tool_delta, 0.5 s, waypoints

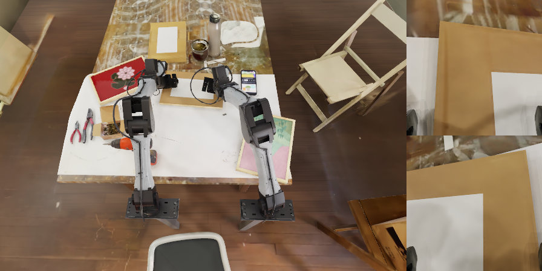R 41 876 738, -16 70 70, 96 27 -6, 97. L -204 902 791, 26 73 63, 96 -25 -10, 95. Camera 933, -2 89 46, 100 2 0

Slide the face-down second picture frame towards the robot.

R480518516493497502501 L500500500500500500501
